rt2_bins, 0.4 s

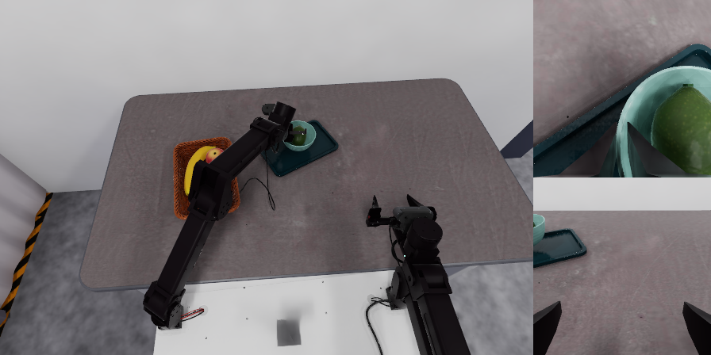R 237 -318 124, 96 -6 -26, -6 -100 1, 92. L 554 -48 67, 64 -22 -74, -18 -97 14, 8. Camera -130 49 862, 54 -3 -84, -8 -100 -2

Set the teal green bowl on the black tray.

0 128 128 128 128 128 128 0 128 128 118 128 128 128 255
